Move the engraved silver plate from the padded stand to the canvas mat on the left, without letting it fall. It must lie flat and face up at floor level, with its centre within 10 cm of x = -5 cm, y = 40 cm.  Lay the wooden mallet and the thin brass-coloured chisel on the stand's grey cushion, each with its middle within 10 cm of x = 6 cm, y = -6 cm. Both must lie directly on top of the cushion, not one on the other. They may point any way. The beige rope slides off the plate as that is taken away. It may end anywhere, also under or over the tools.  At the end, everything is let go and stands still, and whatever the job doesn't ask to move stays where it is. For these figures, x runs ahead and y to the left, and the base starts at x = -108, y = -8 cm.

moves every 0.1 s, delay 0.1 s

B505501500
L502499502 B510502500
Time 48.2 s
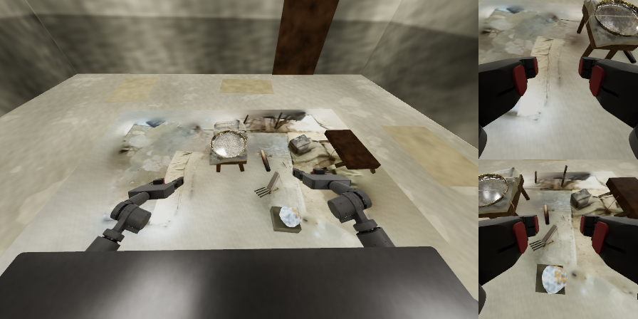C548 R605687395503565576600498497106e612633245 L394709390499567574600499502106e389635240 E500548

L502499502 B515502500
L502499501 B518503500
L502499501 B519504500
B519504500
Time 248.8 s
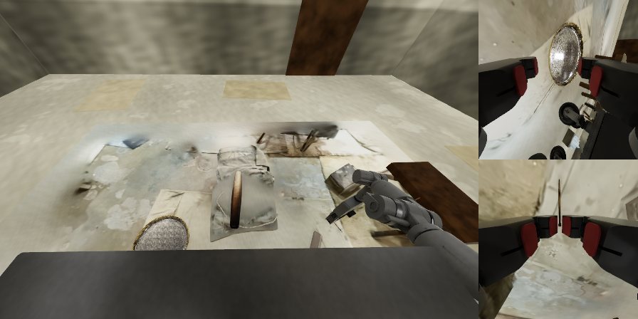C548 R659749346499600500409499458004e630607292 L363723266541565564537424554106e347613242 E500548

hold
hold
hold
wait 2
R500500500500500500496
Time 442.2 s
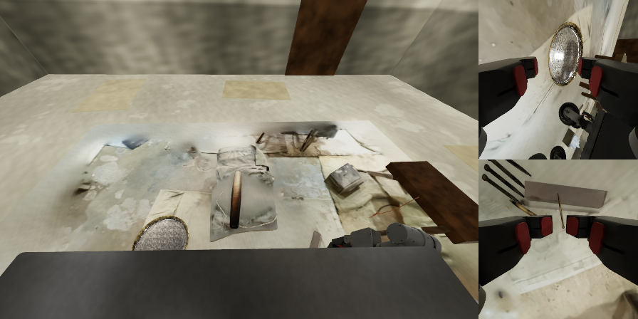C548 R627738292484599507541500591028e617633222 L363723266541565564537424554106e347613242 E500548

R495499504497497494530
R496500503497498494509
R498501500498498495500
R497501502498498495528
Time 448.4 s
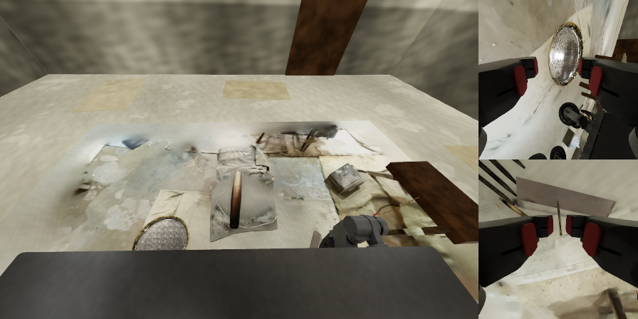C548 R623745295501600500534500594052e609635229 L363723266541565564537424554106e347613242 E500548

R499504500500500500487
R499505500500500500493
R500504500
R500504500500500500505
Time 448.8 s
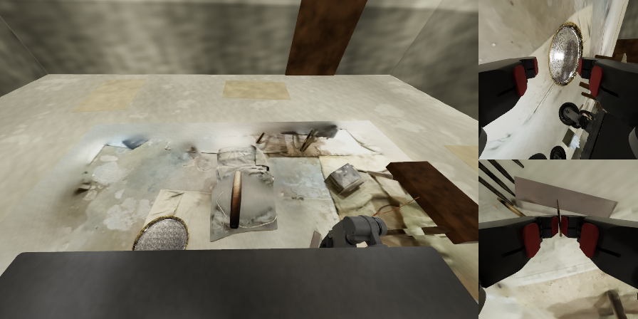C548 R623746295501600500534500594037e609635229 L363723266541565564537424554106e347613242 E500548

R500505500500500500485
R500505500
R500503501
R500502500500500500496
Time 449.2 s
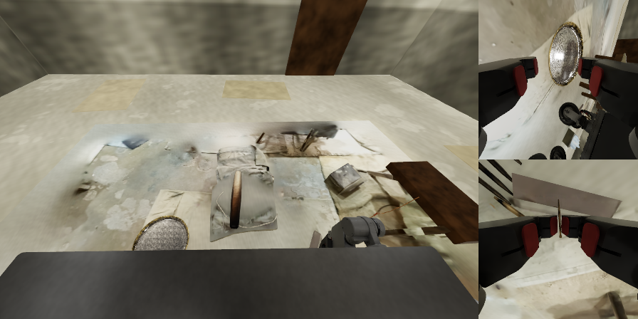C548 R623748295501600500534500594013e609635229 L363723266541565564537424554106e347613242 E500548

R500503500
R500503500500500500505
R500502500500500500493
hold
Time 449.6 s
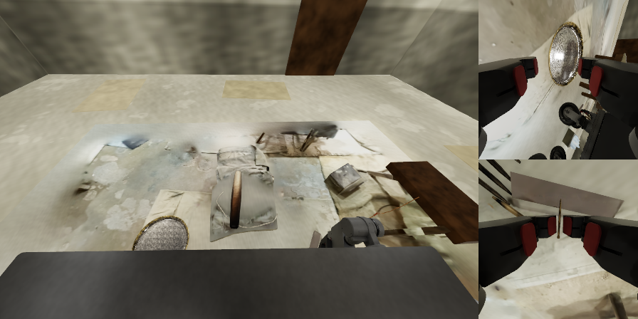C548 R623749295501600500534500594003e609635229 L363723266541565564537424554106e347613242 E500548

hold
R500500500500500500496
R500500499500500500495
hold
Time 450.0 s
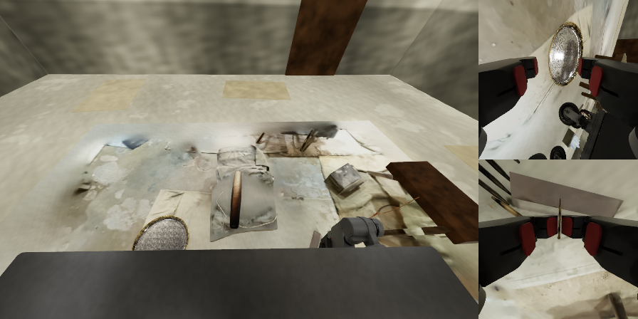C548 R623749295501600500534500594001e609635229 L363723266541565564537424554106e347613242 E500548

hold
hold
hold
hold
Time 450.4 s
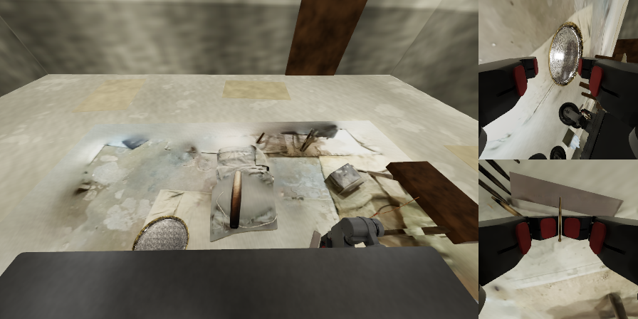C548 R623749295501600500534500594001e609635229 L363723266541565564537424554106e347613242 E500548

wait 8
R500499500
R500497500
R500496500
R500495500
R500493500
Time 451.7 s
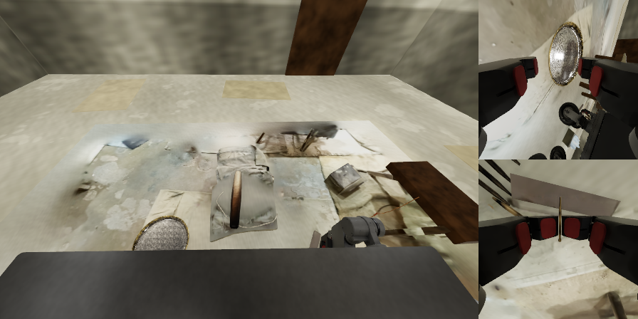C548 R623748296501600500534499594001e609635229 L363723266541565564537424554106e347613242 E500548

R500492500
R500491500
R500490500
R500488500
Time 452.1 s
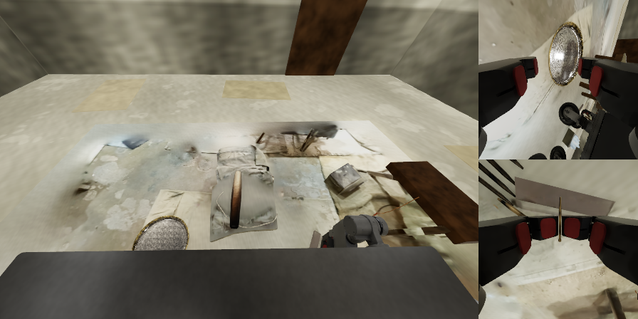C548 R623744296501600500534499594001e609635229 L363723266541565564537424554106e347613242 E500548

R500487500
R500493500
hold
hold
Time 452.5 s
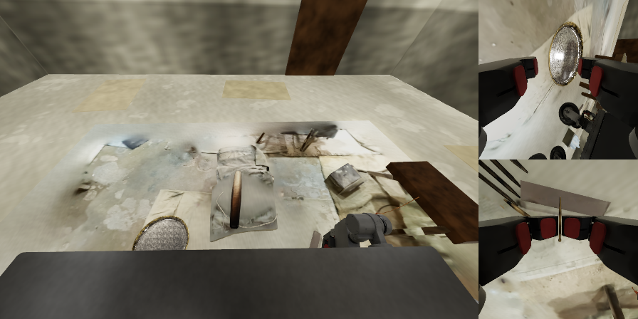C548 R623741295501600500534500594001e609635229 L363723266541565564537424554106e347613242 E500548

hold
R500494502
R499489504
R499487505
R499487505
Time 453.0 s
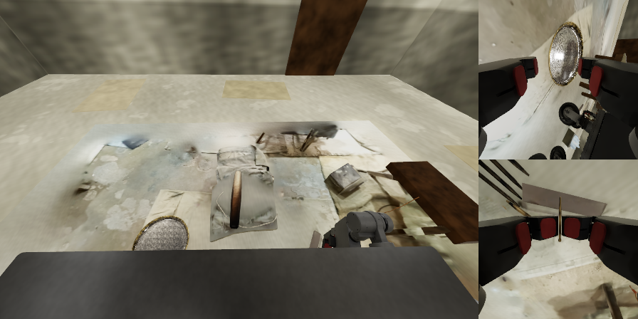C548 R622737296501600500534500594001e609635231 L363723266541565564537424554106e347613242 E500548

R498488505
R499489506
R499489507
R499488507
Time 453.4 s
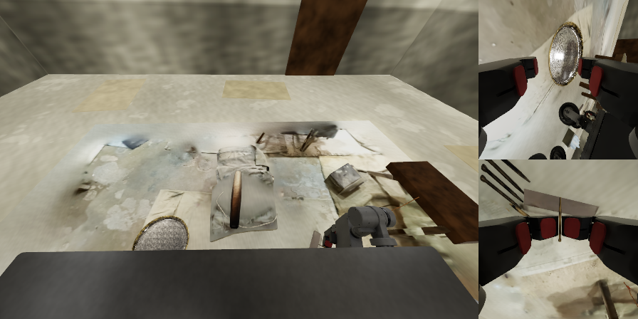C548 R622732299501600500534500594001e609635234 L363723266541565564537424554106e347613242 E500548

R499488507
R498489507
R498489508500497500500
R499490509501494500500
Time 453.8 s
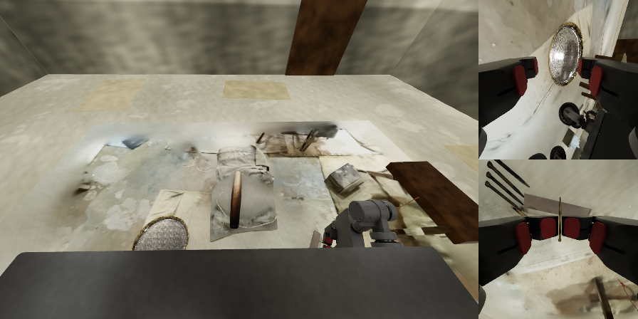C548 R621727302501600500533500594001e609635238 L363723266541565564537424554106e347613242 E500548

R499490510501494500500
R498490509501494500500
R498490510501493500500
R499492508501494500500
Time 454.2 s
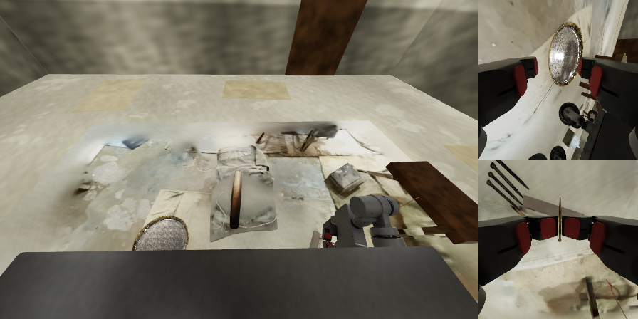C548 R620723306501600501524499597001e610635241 L363723266541565564537424554106e347613242 E500548

R499493508501495500500
R499492509501495500500e497500509
R498491511501494499500e497500510
R498491511501494499500
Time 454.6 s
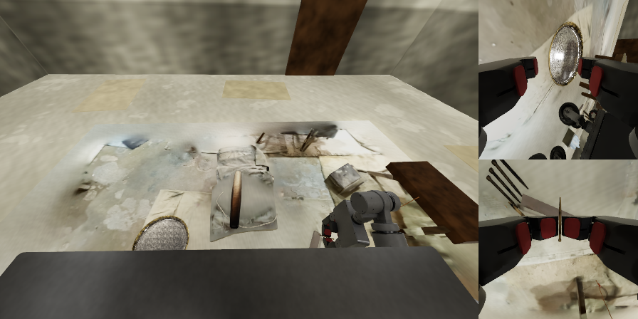C548 R620719310501600503516497599001e611634245 L363723266541565564537424554106e347613242 E500548

R498491511501494500500
R498491511501494500500
R500494506501496500500
R499494506501496500500
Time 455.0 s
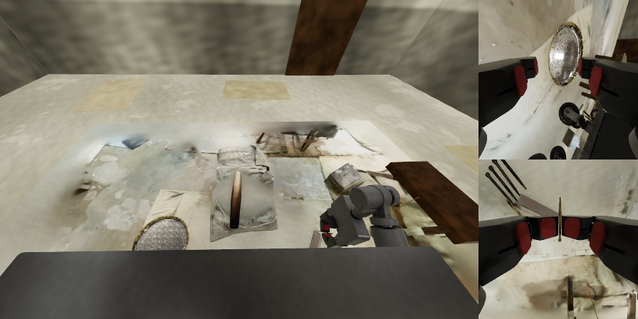C548 R618716314501600505509495600001e612634248 L363723266541565564537424554106e347613242 E500548

R499492509501495500500
R498491511501494500500
R497490510501494499500
R497491510501494499500
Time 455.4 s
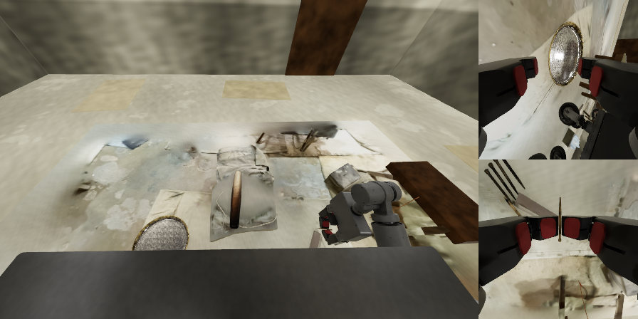C548 R617712318501600506500494600001e613633252 L363723266541565564537424554106e347613242 E500548

R498491510501494500500
R499495506500496500500
R499494505500496500500
R497491507501495500500
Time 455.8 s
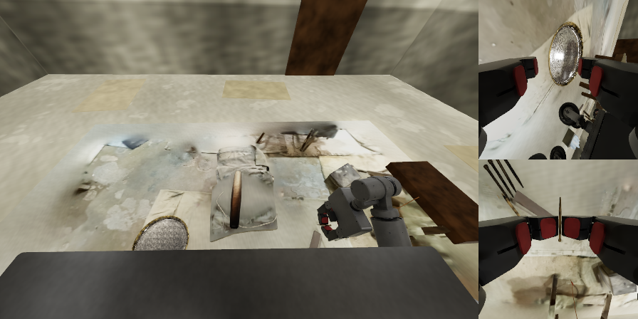C548 R617709321500600507493493600001e613632255 L363723266541565564537424554106e347613242 E500548

R497490508501494500500e497499509
R496490509501493500500e497498510
R496490509501494500500
R497490508501494500500
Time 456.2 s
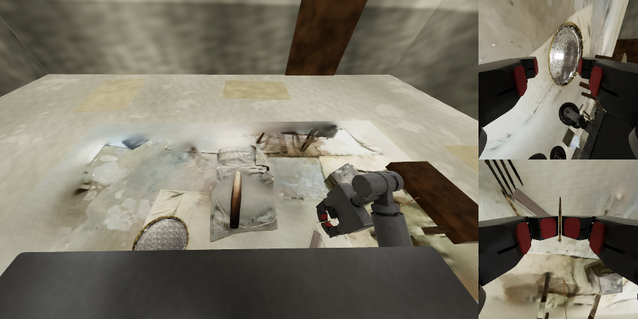C548 R615705324500600508484492598001e613631259 L363723266541565564537424554106e347613242 E500548

R496489508501494499500
R496489507501494499500
R495489507501494499500
R495489507501494499500
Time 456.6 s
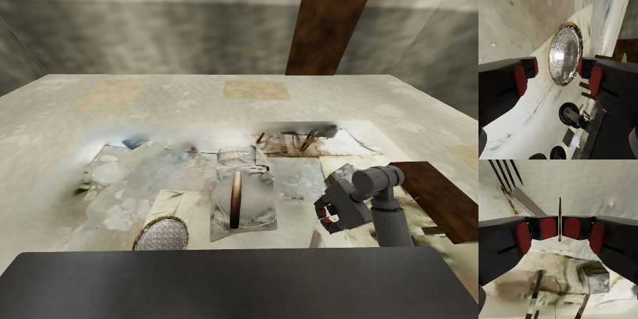C548 R613700327500600510475491596001e613630263 L363723266541565564537424554106e347613242 E500548

R495489507501494499500
R495488507502494499500
R497494504501497500500
R497494503500497499500
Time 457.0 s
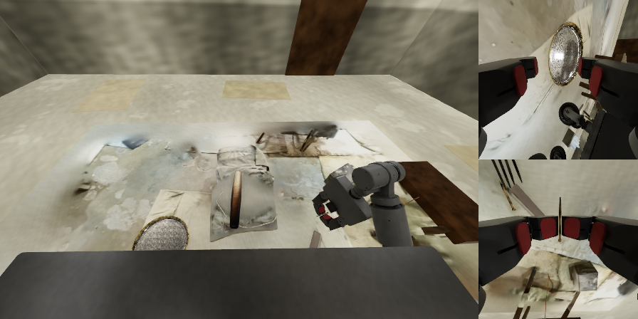C548 R611696330500599512468489594001e613629266 L363723266541565564537424554106e347613242 E500548

R495490504501495499500
R495488505501494499500
R494488505501494499500
R494488505501494499500
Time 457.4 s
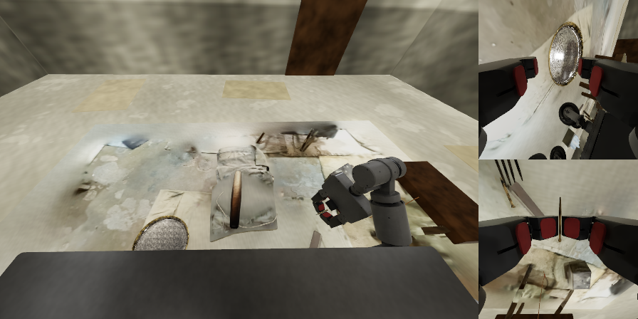C548 R610691332501599513461489591001e613627269 L363723266541565564537424554106e347613242 E500548

R494489505501494499500
R496492504501496499500
R496492503501496499500
R495490503501495499500e504496506
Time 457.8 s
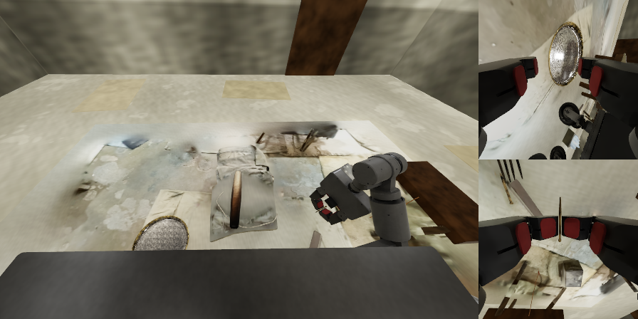C548 R608688333501599514455488588001e612626271 L363723266541565564537424554106e347613242 E500548

R494489504501494499500e505496507
R494488504501494499500
R494488504501495499500
R493488504502495499500
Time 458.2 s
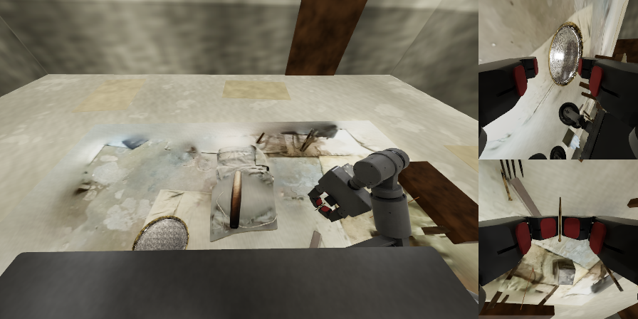C548 R605682335501599516447487584001e613624275 L363723266541565564537424554106e347613242 E500548

R495491503501495499500
R495491502501495499500
R494489503501495499500
R494489504501495499500e505494509
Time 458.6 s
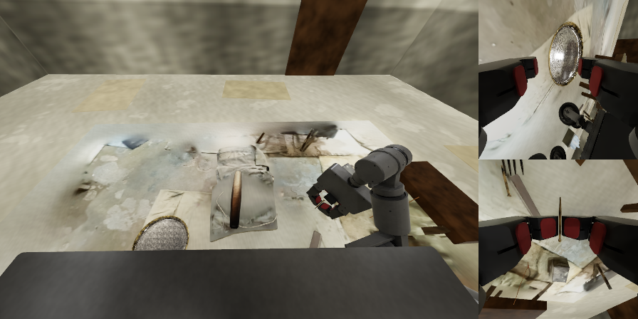C548 R602678336502598518441487579001e612622278 L363723266541565564537424554106e347613242 E500548

R494488504501494499500e506493509
R493488503501494499500
R493488504501494499500
R495491503501496499500
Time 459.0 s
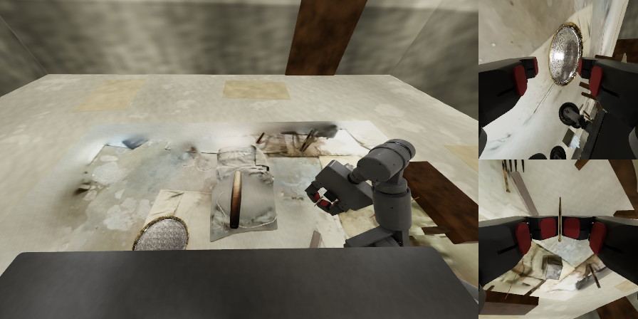C548 R600673338501598519434486574001e613620281 L363723266541565564537424554106e347613242 E500548

R495491503501496499500
R494490504501495499500e506493508
R493489504501494499500e507492509
R492489503501494499500
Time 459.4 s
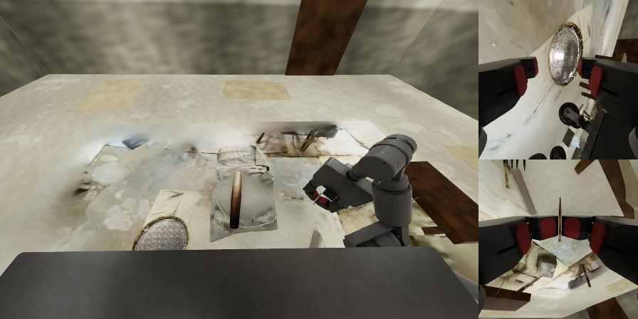C548 R597669339501598521428486569001e613618284 L363723266541565564537424554106e347613242 E500548

R492488504501494499500
R493489503501494499500
R495492503501496500500e508493506
R494493503501496500500e510493506
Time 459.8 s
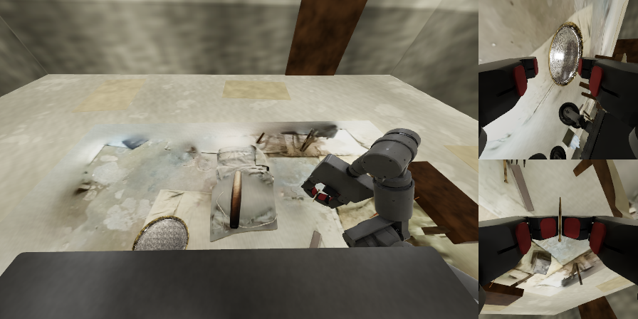C548 R594664340500598522422486561001e613614288 L363723266541565564537424554106e347613242 E500548

R492492503501494499500
R491491504501494498500
R490491504501494499500
R490491504502493499500e508490508
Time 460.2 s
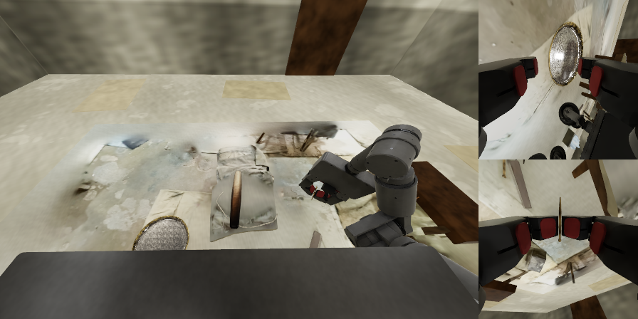C548 R590661342500597524418486555001e614611291 L363723266541565564537424554106e347613242 E500548

R491492503501494499500e512489508
R491493503501496499500
R489494504501496499500
R488495504501496499500
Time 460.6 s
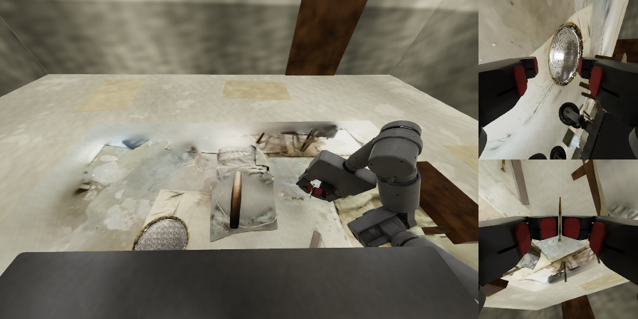C548 R586657343500597526413487548001e616607294 L363723266541565564537424554106e347613242 E500548

R487494504501495499500e505488509
R487494504500495499500e508486510
R488495503500495499500
R493496502
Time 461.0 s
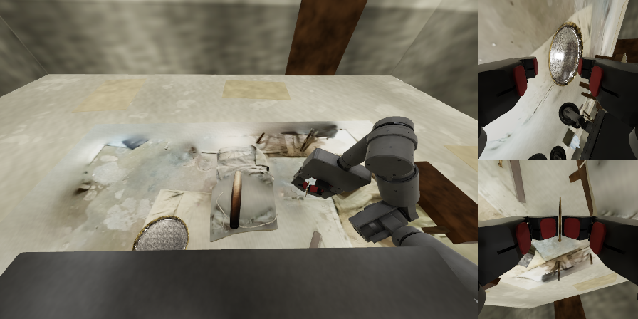C548 R581655345499596527410488542001e615604297 L363723266541565564537424554106e347613242 E500548

R491498502501498499500
R488498503501497499500e503490506
R486498503500497499500e504488508
R486499502500497499500
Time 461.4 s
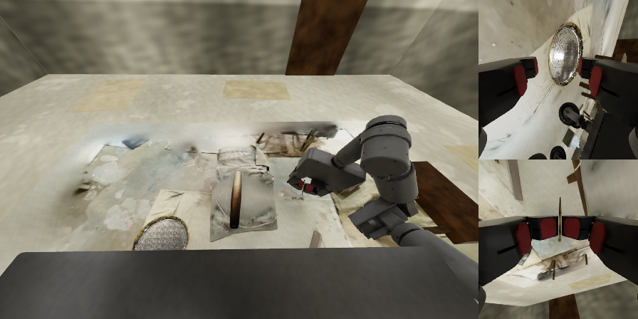C548 R577654345499596527408488538001e614601299 L363723266541565564537424554106e347613242 E500548

R487498503500497499500
R486498503500496499500
R489498503501497499500
R489499503501497499500
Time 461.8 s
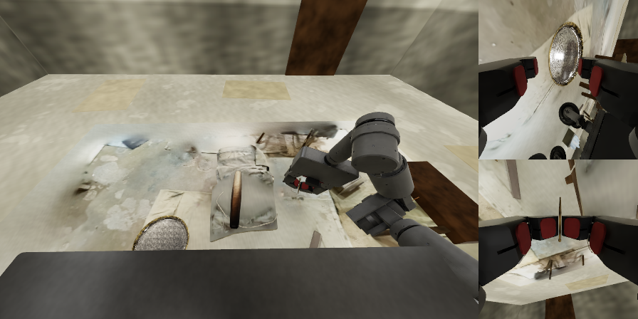C548 R571653346500596528407490534001e612598302 L363723266541565564537424554106e347613242 E500548

R487500503e498493504
R486501503500497499500e498493505
R485501503500496499500
R487500502501497499500
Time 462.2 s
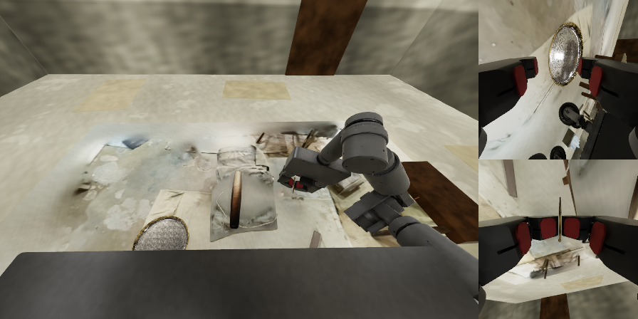C548 R566654348500596528405491530001e610596303 L363723266541565564537424554106e347613242 E500548

R486500502501497500500
R489500502
R489500503500497499500
R487501503500497499500
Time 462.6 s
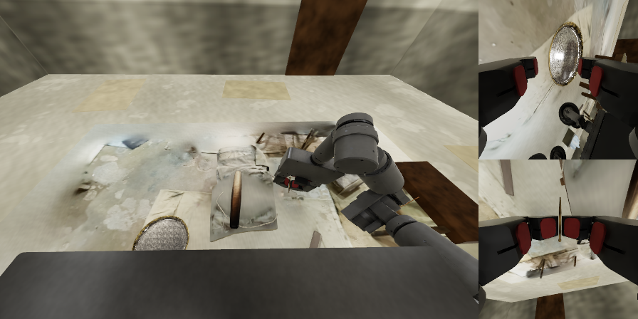C548 R561653348500596529404492526001e607595304 L363723266541565564537424554106e347613242 E500548

R486501503500497499500
R486500503501497499500
R486500503501497499500
R485500503500497499500
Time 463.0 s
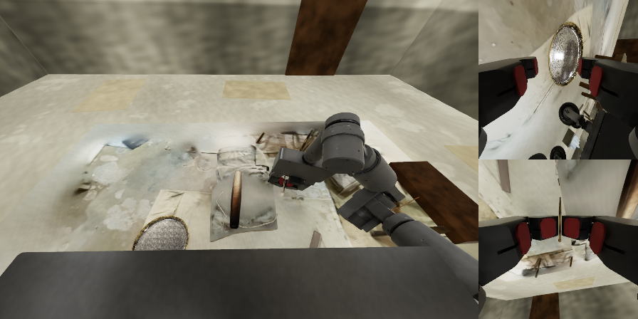C548 R555654349500596529403493522001e602593305 L363723266541565564537424554106e347613242 E500548

R488500502500497499500e488501500
R489501502500497499500e488503499
R487500503501497499500
R486500503501497500500
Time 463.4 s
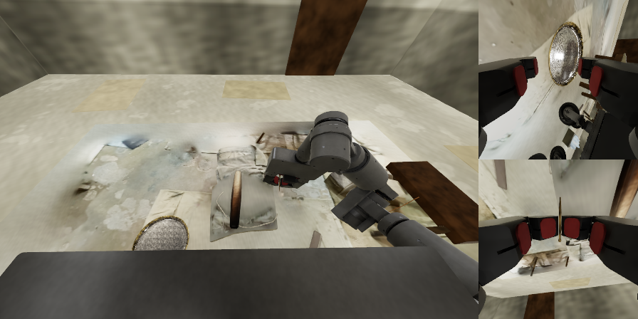C548 R550653351500595530402494518001e598593305 L363723266541565564537424554106e347613242 E500548

R485500503501497500500
R486500503500497499500
R486500503500497499500
R489500502500497499500
